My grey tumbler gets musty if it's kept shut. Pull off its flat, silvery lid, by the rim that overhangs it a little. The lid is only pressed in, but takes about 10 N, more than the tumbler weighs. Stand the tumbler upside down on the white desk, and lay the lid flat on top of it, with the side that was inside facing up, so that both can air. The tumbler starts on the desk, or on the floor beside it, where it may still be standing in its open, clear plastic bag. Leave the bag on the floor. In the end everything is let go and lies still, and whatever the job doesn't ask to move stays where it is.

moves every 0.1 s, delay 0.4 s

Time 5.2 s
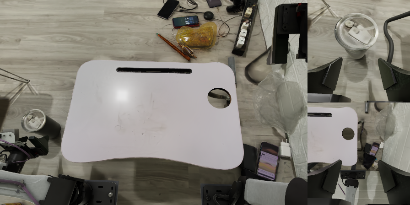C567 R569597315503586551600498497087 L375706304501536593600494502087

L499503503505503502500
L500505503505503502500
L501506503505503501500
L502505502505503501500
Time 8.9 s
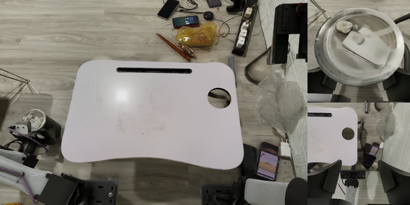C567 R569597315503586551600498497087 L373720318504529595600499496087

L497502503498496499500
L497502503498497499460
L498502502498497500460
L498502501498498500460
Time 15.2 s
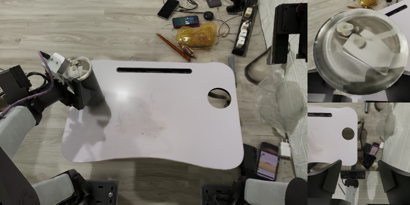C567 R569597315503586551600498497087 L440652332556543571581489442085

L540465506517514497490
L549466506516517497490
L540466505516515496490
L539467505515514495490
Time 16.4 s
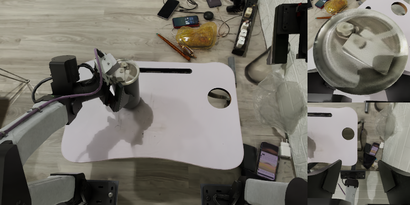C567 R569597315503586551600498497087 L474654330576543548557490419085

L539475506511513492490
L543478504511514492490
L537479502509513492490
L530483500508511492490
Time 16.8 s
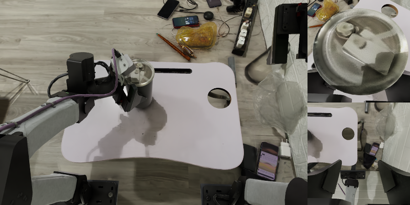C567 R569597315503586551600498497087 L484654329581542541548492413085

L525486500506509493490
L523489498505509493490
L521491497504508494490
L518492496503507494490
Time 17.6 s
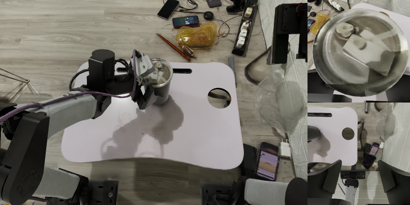C567 R569597315503586551600498497087 L499655331587536533535499406085

L507501493500505496490
L506502492500505497490
L505502491500505498490
L505502491500505498490
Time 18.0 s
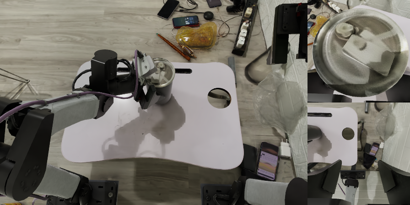C567 R569597315503586551600498497087 L500655331588535532535499406085

L505502491500505498490
L505502491500505498490
L504502491500505499490
L504502491500505499490
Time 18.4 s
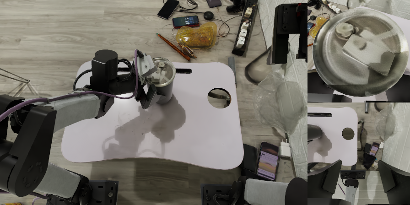C567 R569597315503586551600498497087 L501655332589533532534499406085

L504502490500505499490
L504502491500505499490
L504502491500505499490
L504502491500505499490
L502501495500503499490
L501500499500501500490
L501500498500501500514
hold
L501500498
L502497497
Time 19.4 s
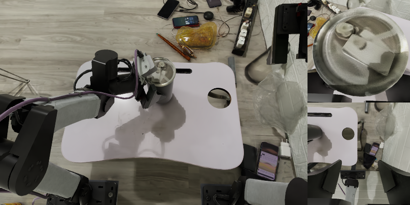C567 R569597315503586551600498497087 L501655332589533532534499406085

L502493497502503498500
L502492497502503498500
L501493497502502498500
L499493496502502498500
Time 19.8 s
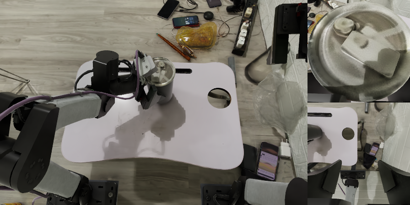C567 R569597315503586551600498497087 L501657332588535533536498407087

L495493495501502498500
L491493493501502498500
L484491489501502498500
L476489487
L468484485502502498500
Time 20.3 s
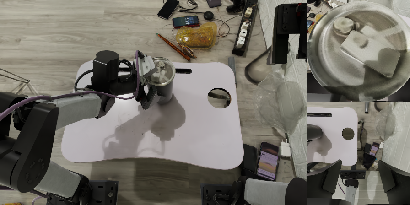C567 R569597315503586551600498497087 L501657332588535532535498406087

L463482481501503498500
L471486482500503498500
L473488478497504498500
L473490474494504497500
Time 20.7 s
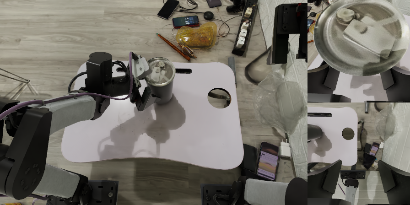C567 R569597315503586551600498497087 L497656331588535533535498406087

L476491476489502495500
L484490478485500492500
R498502506502501502460 L496492481480500490500
R496505513503502504460 L500489485477498488500
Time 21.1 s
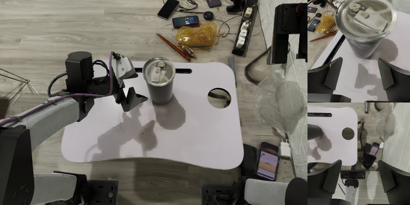C567 R569597315503586551600498497087 L485651328588533534537499407087

R492510526507504508460 L502486490476496487500
R488513537510506513481 L502487492475495487500
R487510536510505512488 L502489494478495489500
R484508540513505514500 L502490494478495489500
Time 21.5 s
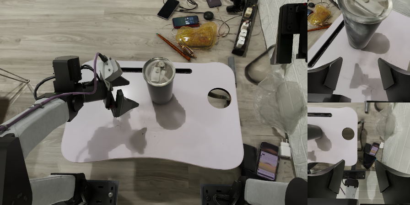C567 R570598315503586551600498497060 L480651323588534531538485409087

R481508545514506516500 L501490495477495489500
R481510542513505515500 L501490496479496490500
R479508544514505517500 L501489496478496490500
R477508547515505519500 L501488495476495489500
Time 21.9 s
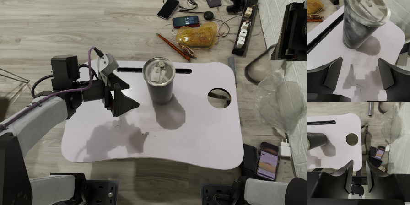C567 R568603322499584554599506491030 L480650321590533529540466415087

R480506540514504517500 L501489496479496490500
R476506540514503519500 L501489496477495489500
R474507542515503521500 L501488496475495488500
R477503534513502517500 L500488497479496490500
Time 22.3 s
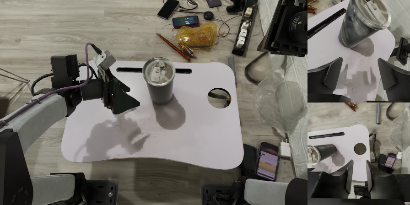C567 R564608332493578562597521486030 L480649320590533528542449425087

R475503533513501519500 L500487497478495489500
R472503535514501521500 L501486497476495489500
R467509533514500525500 L501486497472494487500
R464509530514499527500 L500485498470494487500
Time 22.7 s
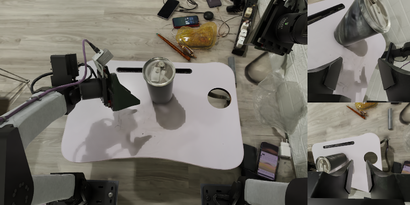C567 R559615341484571569591537482030 L481648319591532527542433438087

R464505525514498528500 L500484498469494487500
R463501522514497529500 L500482499469494487500
R462499515514496529500 L499482499469494486500
R461499509513494529500 L499482499468494486500
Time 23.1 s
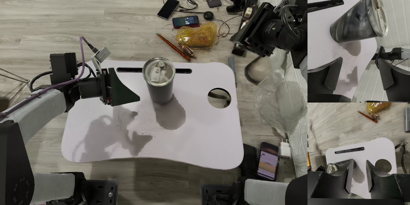C567 R553621347475562575582555482030 L481647319592531526540420455087

R461497500512492529500 L499482500468494486500
R462495494511491529500 L499482500468494487500
R463493484510489529500 L498481501468494487500
R463492477509488528500 L497481502468494487500
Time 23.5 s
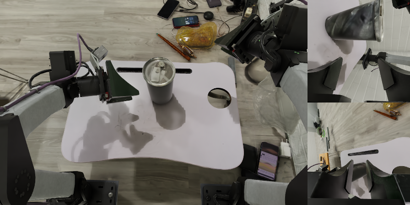C567 R544628350461548579564575486030 L481644319592529524534408479087

R465491470508487526500 L497482503469494487500
R466488466507486525500 L497483503470495487500
R473486472507487520500 L497484502475496488500
R476485469506487517500 L497484504477496489500
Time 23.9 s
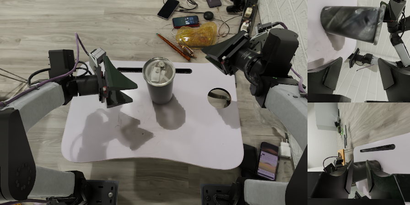C567 R534633346447533578542590491030 L481642319593528523527404506087

R478487467506487515500 L497485503478496490500
R479490465504488514500 L496485504479497490500
R482490471504489511500 L496487503482497491500
R483490477504490509500 L496487504482498491500
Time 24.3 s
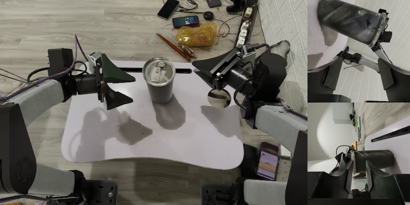C567 R526635336435519574521598494030 L481639320594526522519406529087

R484492481504491508500 L496487503483498491500
R485496482503492507500 L496487503483498491500
R487497484502493506500 L496488503484498491500
R489496486502494504500 L496488503486498492500
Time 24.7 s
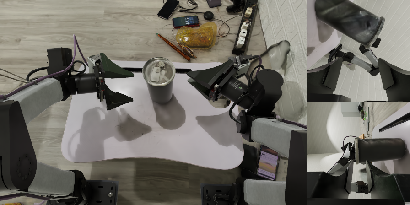C567 R522635328428511569510599495030 L480638321594525522514410542087

R491495489503495503500 L497489503488498493500
R490498492502496503500 L496488504485498492500
R489500494502496502500 L495487505482497491500
R490502495501497502500 L495487505482497491500
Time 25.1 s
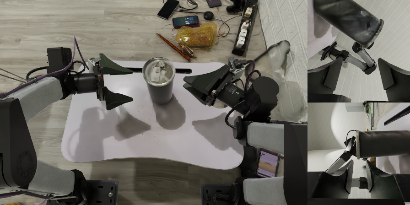C567 R519635324424506565504600496030 L480637322595524521510415552087

R493500496502498501500 L495487505483498491500
R496499497 L496487504484498491500
R497498498 L496489504487499492500
R497499497 L496490502490499493500
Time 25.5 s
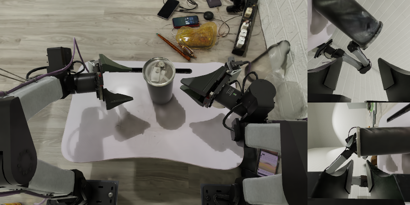C567 R517635322422503563501600497030 L480636323595523521506420560087

R497499497 L496491502493500494500
R498500498 L496491501494500495500
L496491501494500495500
L496492501495500495500
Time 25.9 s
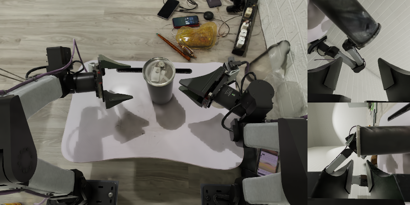C567 R516635322421502562501600497030 L479635324595522521502428569087

L497494501496500496500
L499496500497500497500
L500497500
hold
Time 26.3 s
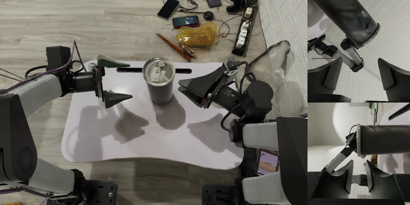C567 R515635321421502561501600498030 L479634324596521521500429571087

hold
hold
hold
R496500502
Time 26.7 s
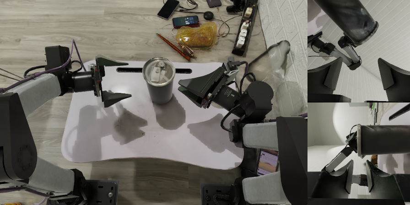C567 R515635321421501561501600499030 L479633324596519520498432573087

R492500504
R487499508
R485498513
R486496518
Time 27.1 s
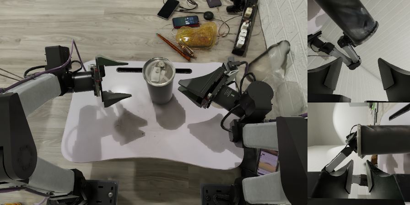C567 R515635321421501561501600499030 L479633324596518520498433574087

R487495521501503500500
R491496520501504500500
R494497518500504500500
R498497514500503500500
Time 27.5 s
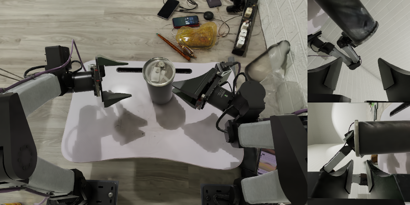C567 R510636321419502558501600497030 L479633324596518520498433574087

R500496513500503500500
R501496512500503500500
R502496511500503500500
R502496511500503500500
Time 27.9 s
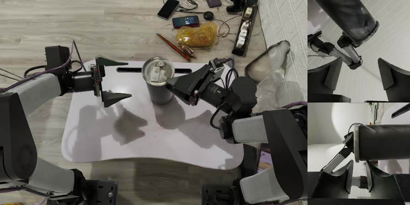C567 R506636323419502558501600498030 L479633324596518520498433574087

R502496511500503500500
R501497509
R501499506
R501500503500501500471
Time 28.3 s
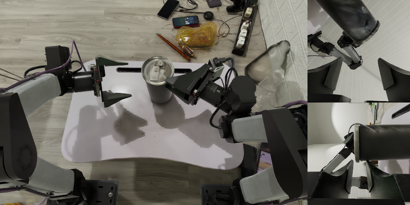C567 R506635324419502559501600498030 L479633324596518520498433574087

R500500501500500500471
R500500500500500500486
R500500499501500500493
R500500499501500500493
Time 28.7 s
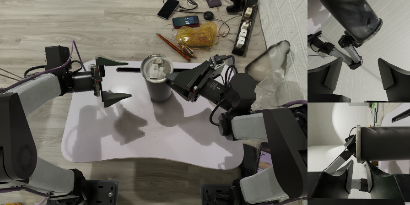C567 R506635326420502561501600498022 L479633324596518520498433574087

R500500499501500500493
R500497499 L500500501498500499500
R500495499 L501499502495500499500
R501486499501499500493 L502497505489500497500
R501478500 L504496508483500495500
R503467501501496501493 L505495512477500494500
R506457502503493503493 L506495513473501492500
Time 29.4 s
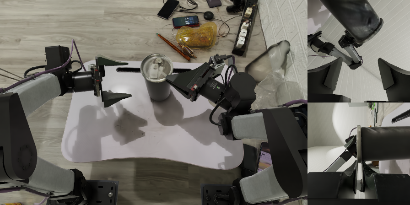C567 R506635327421502561500600497008 L479633324596518520498433574087

R508446503506490505493 L508494513471502491500
R511436503509487506493 L509494511470502491500
R512428501511485507493 L510494510468503490500
R511426497512483507493 L509494510468503490500
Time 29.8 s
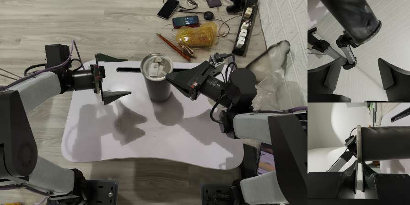C567 R506633328421506560501600492008 L478632327596518520494442581087

R507440491511485506493 L508496507474503492500
R505446488510486505493 L507496505474503492500
R505453488509487504493 L508497505475503493500
R506453491509488504493 L508497505476503493500
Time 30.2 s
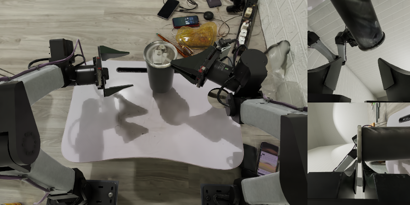C567 R510623334417503555497599490008 L480631332597517516491461592087

R508456494510490503493 L511499505477504493500
R507463495509492503493 L513499505479505493500
R506472494508494502493 L512499504482504494500
R505478494508496501493 L512499503486505495500
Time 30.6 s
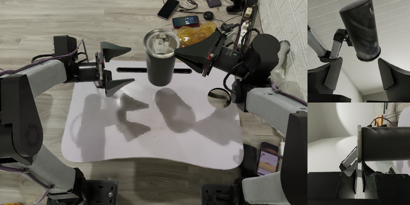C567 R511613334411497546492599491008 L481630334598515513491479597087

R504480494509497500493 L511499502490505496500
R504480496509499500493 L512500502492505496500
R505480497509499500493 L513501500492505497500
R505481497509500500493 L512501499492505497500
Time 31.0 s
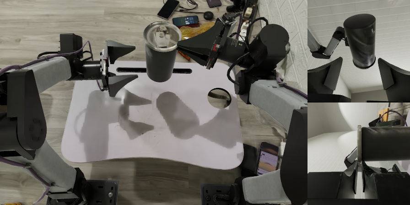C567 R512607334409494540490599492008 L483630336599514509492492599087

R504483497509500500493 L512501501494505497500
R502487497507500500493 L509501501494504497500
R500491497504500500493 L507501499494503497500
R500493497 L505501499494503497500
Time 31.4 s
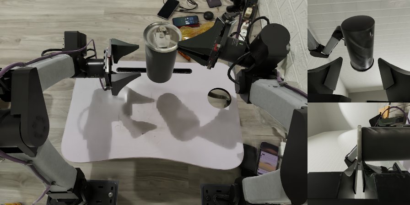C567 R513606333408494538490599492008 L486630337599514506495496600087

R500495498 L504501498494503497500
R500496498 L504501498495503497500
R500496499 L504500498495503497500
R500498499 L504500497496502497500
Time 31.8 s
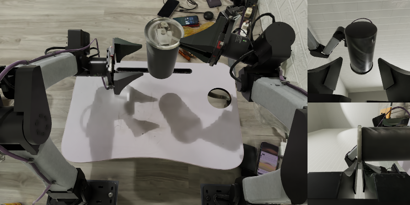C567 R513603333408492538490599498009 L488630338599514504496497600087

L503500497497502498500
L501500498
R500502502
R500502502
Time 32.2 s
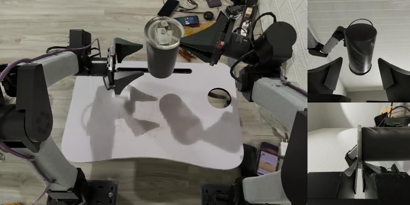C567 R513602333408491537490600499009 L488630338599512502498500600087

R500502501
R500501502
R500501501
R500501501
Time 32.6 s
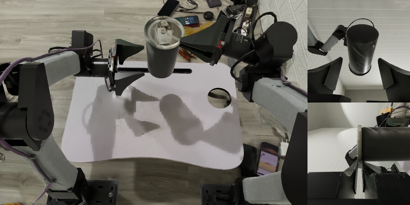C567 R513602332408491537490600500009 L489630337599511501499502600087

R500501501
hold
hold
hold
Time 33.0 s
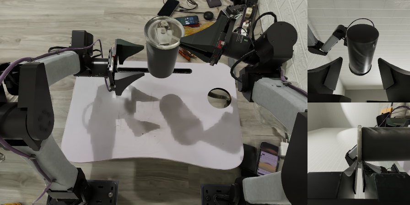C567 R513602332408491537490600500009 L489630337599511501499502600087

hold
hold
hold
hold
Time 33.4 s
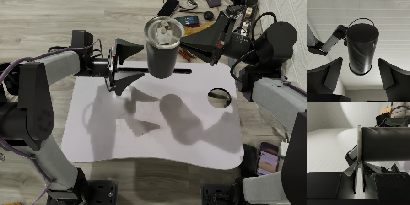C567 R513602333408491538490599499009 L489630337599511501499502600087

L502501501
L504503502
L509506504500502500500
L513509504500504500500
L518511504500505500500
L520507505502506500500
L523503502503507500500
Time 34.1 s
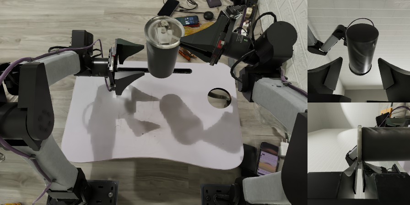C567 R513602333408491538490599499009 L489630337599511501499502600087

L525501502503507500500
L523502499502507500500
L521504497500506500500
L516503499500505500500
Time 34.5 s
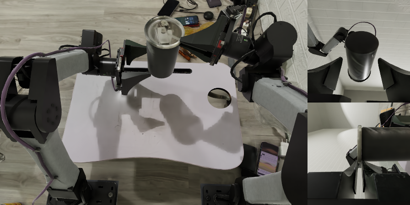C567 R513602333408491538490599499009 L495633338599511494505504600087

L512503498500503500500
L507501499
L503501499
hold
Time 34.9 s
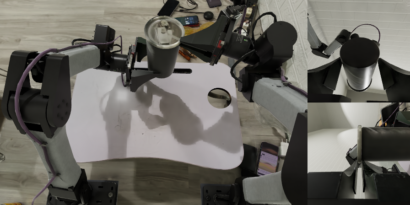C567 R513602333408491538490599499009 L502634339599511488512501599087

hold
L501501500500500500460
L501501500500500500460
L501502499500500500460
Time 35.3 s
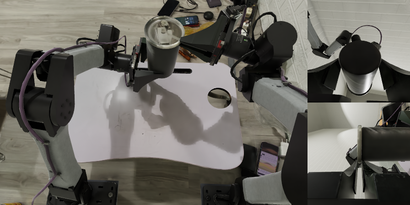C567 R513602333408491538490599499009 L504634338598511485515502599087

L501502499500500500460
L500502499499500501460
L500502498
L500502498
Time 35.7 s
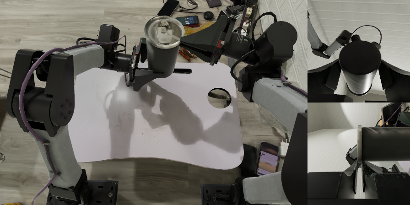C567 R513602333408491538490599499009 L504634338598511485515502599083

R500499500 L500501498
R501497500 L500502498
R502491499 L500502498
R503485499 L500501499
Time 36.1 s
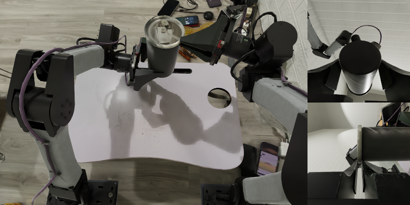C567 R513601333408491538490599499009 L504634339598510485515501599083

R506481498
R509478497
R510476497504499500493
R510475497504499500493 L499500503
R509476498505500500493 L498500503
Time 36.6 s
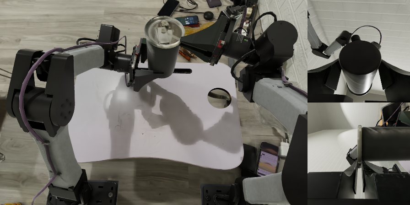C567 R513601333408492539490599496009 L504634338598511485515502599083

R508483497 L498496502
R506497499497498500493 L497491501502501496490
R507503501494498500493 L497490501502501495490
R506504501494497500493 L498490501502501495490
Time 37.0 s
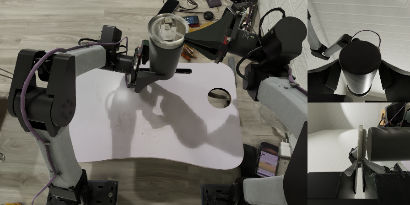C567 R515598332408492539490599497009 L506635337598513484516503599083

R504504501495497500493 L499490501502501495490
R502504501496497500493 L500490501501501496490
R501504501497497499493 L500492501501501497490
R502505501496497499493 L501494501
